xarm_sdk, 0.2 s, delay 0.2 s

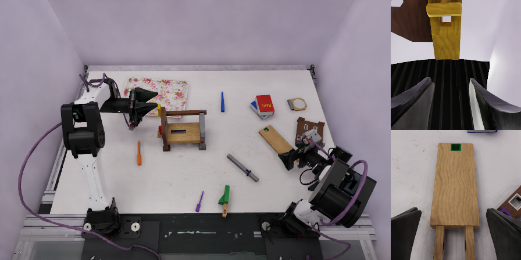R 280 -350 50, 81 49 -33, 52 -86 0, 81. L 394 166 213, 4 -99 -11, 100 4 -3, 47. Camera -189 24 952, 53 -1 -85, 0 -100 0
right.set_servo_cartesian([280.4, -349.9, 49.6, 179.4, -71.0, 31.6])
right.set_gripper_position(796)
left.set_servo_cartesian([394.0, 166.0, 212.6, -167.1, 83.5, 105.1])
left.set_gripper_position(463)

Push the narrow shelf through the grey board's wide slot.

right.set_servo_cartesian([293.6, -349.3, 39.2, 178.2, -70.3, 31.3])
right.set_gripper_position(792)
left.set_servo_cartesian([393.9, 165.9, 212.5, -166.6, 83.4, 105.6])
